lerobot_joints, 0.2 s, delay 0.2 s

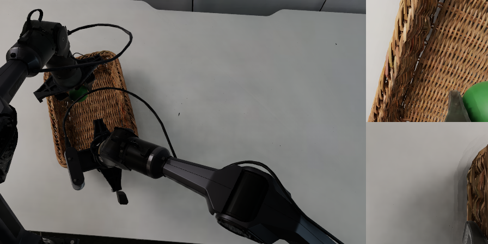R joints 67 143 -116 -2 44 -47, 228 224 66, 14 37 -92, 90 35 28, 13. L joints -3 111 -78 1 61 -45, 367 289 133, -3 1 -100, 66 -75 -3, 43. Camera 8 10 930, 35 3 -93, 8 -100 0
{"right_j1.pos": 67.3, "right_j2.pos": 143.4, "right_j3.pos": -116.4, "right_j4.pos": -1.9, "right_j5.pos": 43.9, "right_j6.pos": -47.0, "right_grip.pos": 13, "left_j1.pos": -3.2, "left_j2.pos": 110.8, "left_j3.pos": -77.8, "left_j4.pos": 0.8, "left_j5.pos": 61.4, "left_j6.pos": -45.2, "left_grip.pos": 44}

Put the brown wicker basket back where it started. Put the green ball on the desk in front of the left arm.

{"right_j1.pos": 67.5, "right_j2.pos": 142.2, "right_j3.pos": -116.8, "right_j4.pos": -2.2, "right_j5.pos": 43.1, "right_j6.pos": -47.2, "right_grip.pos": 0, "left_j1.pos": -3.1, "left_j2.pos": 109.8, "left_j3.pos": -79.1, "left_j4.pos": 0.7, "left_j5.pos": 63.3, "left_j6.pos": -45.0, "left_grip.pos": 0}
